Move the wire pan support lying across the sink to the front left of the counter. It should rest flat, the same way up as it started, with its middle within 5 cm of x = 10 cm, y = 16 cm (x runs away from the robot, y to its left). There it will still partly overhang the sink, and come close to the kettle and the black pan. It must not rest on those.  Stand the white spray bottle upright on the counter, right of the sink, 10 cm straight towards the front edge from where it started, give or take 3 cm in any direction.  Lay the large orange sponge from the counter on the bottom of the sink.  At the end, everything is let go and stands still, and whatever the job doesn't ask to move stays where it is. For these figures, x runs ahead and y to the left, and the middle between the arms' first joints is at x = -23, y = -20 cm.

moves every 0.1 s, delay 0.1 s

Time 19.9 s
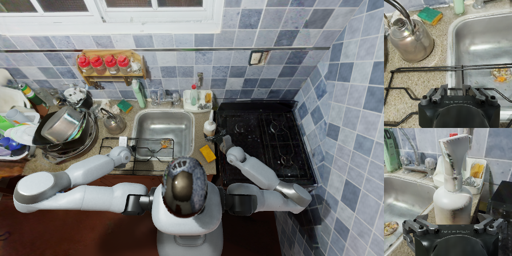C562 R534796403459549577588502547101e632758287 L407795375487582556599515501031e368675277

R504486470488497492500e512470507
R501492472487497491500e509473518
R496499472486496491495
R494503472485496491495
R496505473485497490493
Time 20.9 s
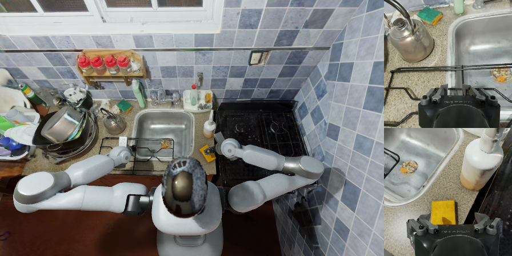C562 R533800372474590535585503553092e635723313 L407795375487582556599515501031e368675277

R500501495496499497500
R498502492495499497500
R498501494496499497500
R498501495497499498500
R499501496497500498500e494483510
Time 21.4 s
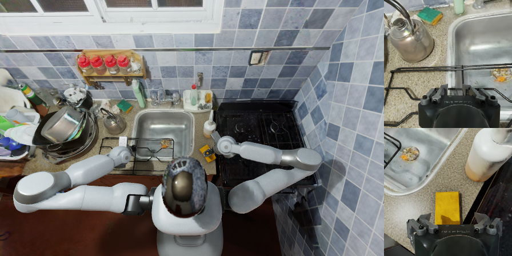C562 R533801367479594527584503555091e632716320 L407795375487582556599515501031e368675277

R499501495497500498500e493481511
R499500496497499498500
R499500496497499498500
hold
Re498492502
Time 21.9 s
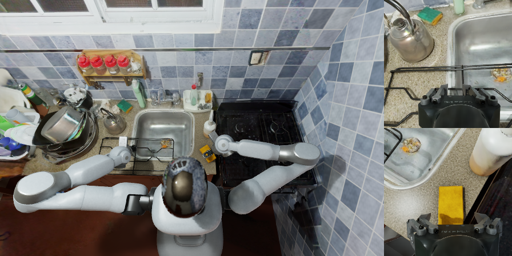C562 R532802364482596521583503555091e629710324 L407795375487582556599515501031e368675277

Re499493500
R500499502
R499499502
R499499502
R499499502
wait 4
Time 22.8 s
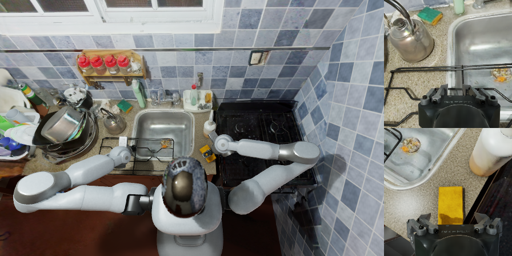C562 R532802365483596521583503555091e628709326 L407795375487582556599515501031e368675277

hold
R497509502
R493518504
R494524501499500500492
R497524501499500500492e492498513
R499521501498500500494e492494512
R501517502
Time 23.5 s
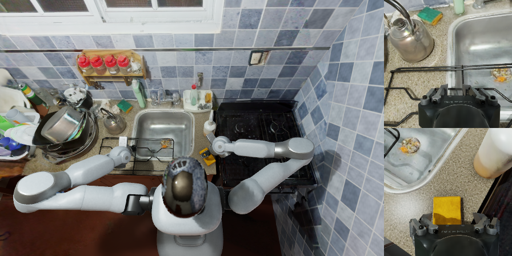C562 R529810367482596521583503555085e625710330 L407795375487582556599515501031e368675277

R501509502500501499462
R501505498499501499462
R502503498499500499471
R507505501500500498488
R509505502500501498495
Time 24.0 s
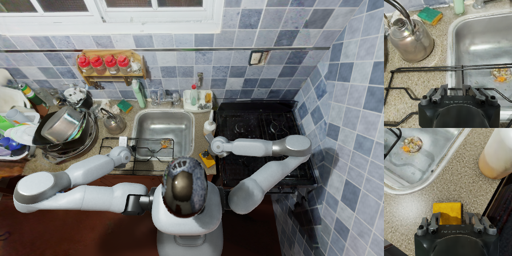C562 R527812367480596521583505556050e623709333 L407795375487582556599515501031e368675277

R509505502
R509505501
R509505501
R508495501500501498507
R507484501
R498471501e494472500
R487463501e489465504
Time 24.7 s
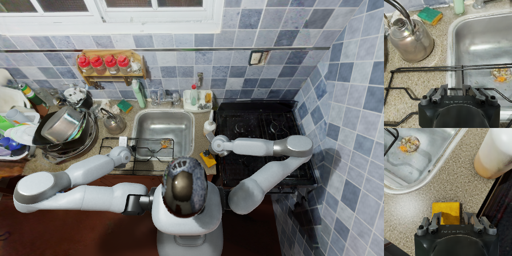C562 R528808367482596520583504555046e623707332 L407795375487582556599515501031e368675277

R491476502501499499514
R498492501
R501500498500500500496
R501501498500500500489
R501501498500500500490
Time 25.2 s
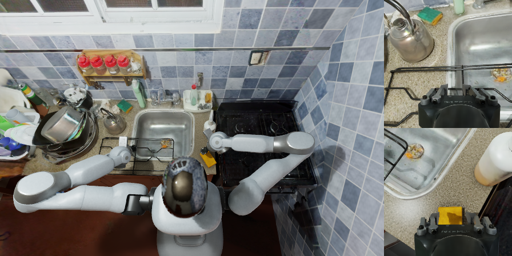C562 R526800368483596521583503555052e621699333 L407795375487582556599515501031e368675277

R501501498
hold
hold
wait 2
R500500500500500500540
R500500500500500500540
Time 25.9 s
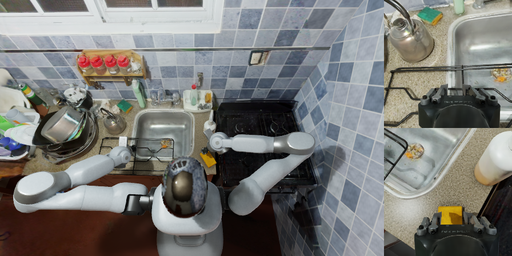C562 R526800367483596521583503555051e621699333 L407795375487582556599515501031e368675277

R500500500500500500532
R500500500500500500513
hold
hold
hold
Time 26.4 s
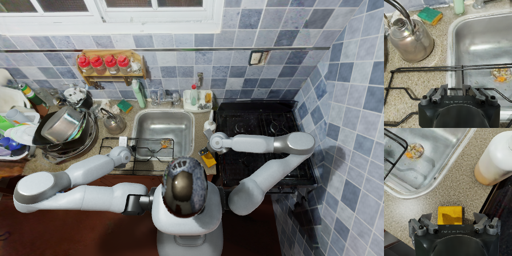C562 R526800367483596521583503555087e622699332 L407795375487582556599515501031e368675277

hold
R505503489
R510505478
R512510471499499500500
R511512474
R504520486e501500499
R498526497e492499513
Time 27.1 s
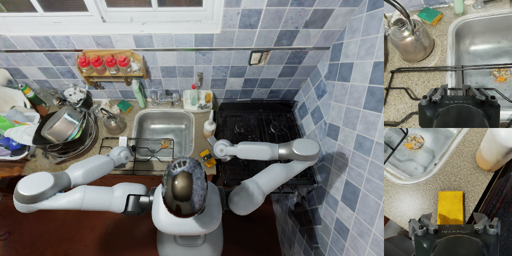C562 R530805359482596522583503556087e626702327 L407795375487582556599515501031e368675277

R498524503
R498520504
R499511502499499500460
R500505501499499500460
R500501501500500500468e497495502
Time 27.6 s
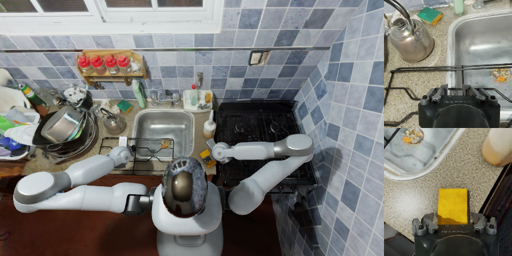C562 R530813359482596521582503557069e623704331 L407795375487582556599515501031e368675277

R500501501500500500487e497495502
R500500501500500500492
R500500501500500500492
R500500501500500500492
R499489501
R498479501
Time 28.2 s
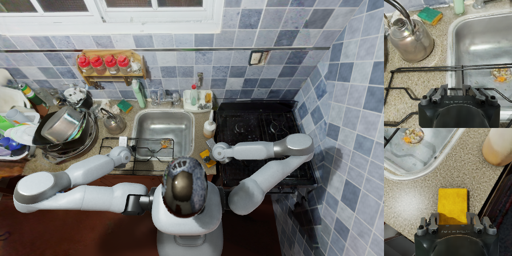C562 R530813359482596520582504556055e623702332 L407795375487582556599515501031e368675277

R491467503
R486461502
R489474503e492478501
R496490503e495488501
hold
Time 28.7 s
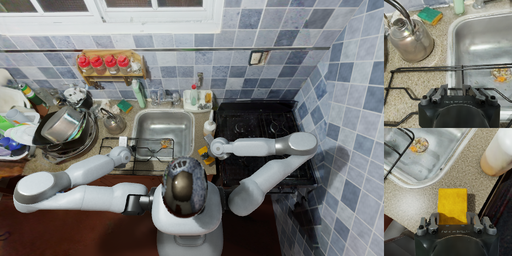C562 R526801359482596520583503556055e620694331 L407795375487582556599515501031e368675277

hold
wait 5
R487500507500502500490
R474499513500504499490
R468499517500504499490
R468499518500504500490
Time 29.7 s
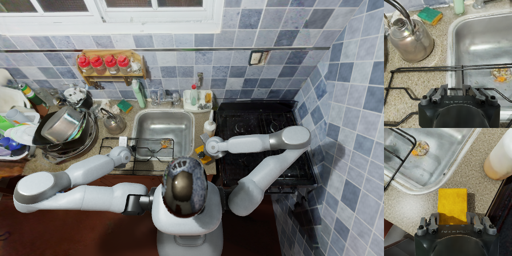C562 R520800362483596521584503553055e613691338 L407795375487582556599515501031e368675277

R469500519499504500490
R469500519499504499490
R470499522500505499490
R470499523500505500490e476518524
R473500526500504500490e482525521
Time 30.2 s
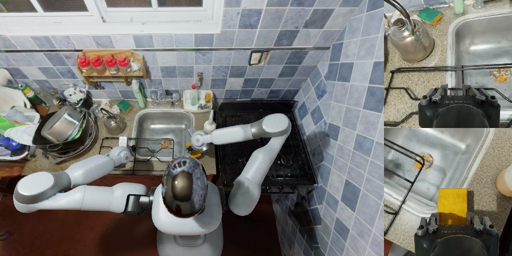C562 R504800370486597521588502547055e595689351 L407795375487582556599515501031e368675277

R473501526499503501490
R476500529
R479500531499502500490e484521514
R481501532499503500490e487527514
R482501532499503501490
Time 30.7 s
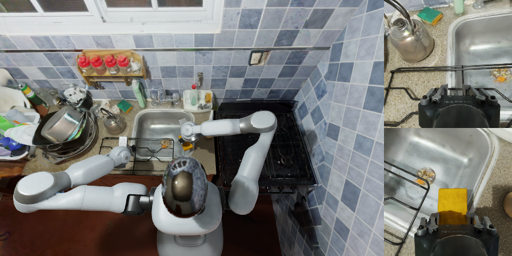C562 R492800383487597521590502544055e585698359 L407795375487582556599515501031e368675277

R483500533500503501490
R484500535e484520510
R483501534499502500490e484524510
R483502533499503501490
R483501533499503501490
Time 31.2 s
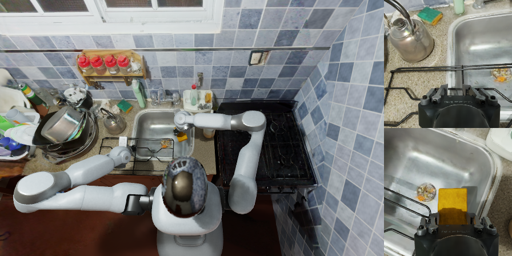C562 R483800399488597521591503541055e577707364 L407795375487582556599515501031e368675277

R485501533
R484502534499503500490e477519508
R484504534500503500490e476523507
R485515528
R489522524499502500490
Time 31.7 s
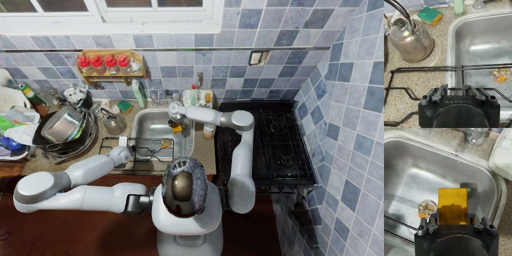C562 R475801415488597522592503538055e566714367 L407795375487582556599515501031e368675277

R494531515
R498536509e493531501
R501539502e498534500
R500539498
R499537498
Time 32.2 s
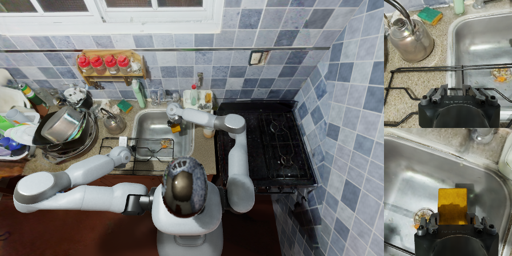C562 R472816421489597522593502537055e560725368 L407795375487582556599515501031e368675277

R501538499
R502539499
R502539500
R502539500
R502536499
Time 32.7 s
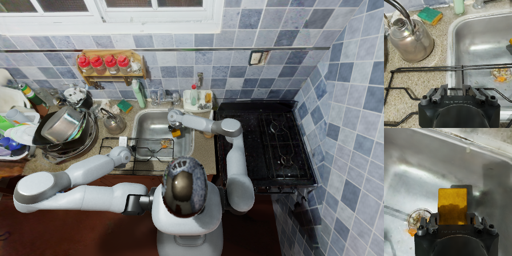C562 R472834421488597521593503537055e557735367 L407795375487582556599515501031e368675277

R502524499
R502520499
R501519501e495503500
R502521499e494503500
R502516500
